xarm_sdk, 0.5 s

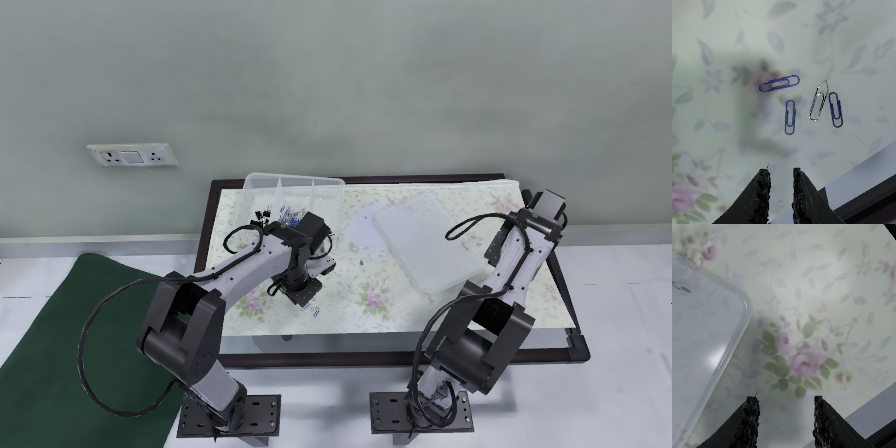R 269 -407 136, 25 -20 -95, -61 -79 1, 30. L 239 55 68, 3 -1 -100, -70 -71 -2, 14. Camera -153 -37 938, 56 0 -83, -2 -100 -2
right.set_servo_cartesian([269.3, -406.6, 136.1, 179.6, -18.8, -37.5])
right.set_gripper_position(267)
left.set_servo_cartesian([239.2, 55.4, 68.4, -179.1, -1.6, -44.4])
left.set_gripper_position(127)

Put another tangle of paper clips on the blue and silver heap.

right.set_servo_cartesian([269.3, -406.6, 136.1, 179.5, -18.8, -37.5])
right.set_gripper_position(274)
left.set_servo_cartesian([235.3, 53.5, 55.7, -179.8, -0.6, -44.9])
